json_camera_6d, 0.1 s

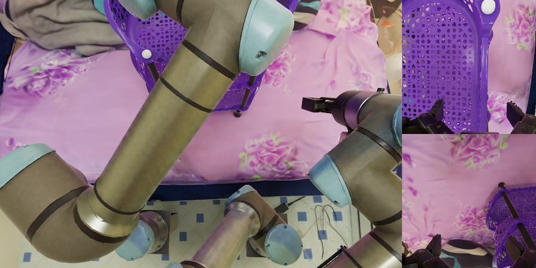R 317 -83 614, 6 -24 97, -100 -4 5, 88. L 9 -247 567, 1 13 99, 9 99 -13, 86. Camera 1034, -3 -27 -96
{"right": {"position": [0.317, -0.083, 0.614], "rotation": [-0.024, 0.969, 0.246, -0.998, -0.038, 0.052], "gripper": 0.088}, "left": {"position": [0.009, -0.247, 0.567], "rotation": [0.996, -0.087, 0.000, 0.086, 0.988, -0.131], "gripper": 0.086}}

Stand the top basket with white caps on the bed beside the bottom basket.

{"right": {"position": [0.317, -0.083, 0.614], "rotation": [-0.024, 0.969, 0.246, -0.998, -0.038, 0.052], "gripper": 0.088}, "left": {"position": [0.010, -0.241, 0.583], "rotation": [0.996, -0.087, 0.000, 0.086, 0.988, -0.131], "gripper": 0.064}}
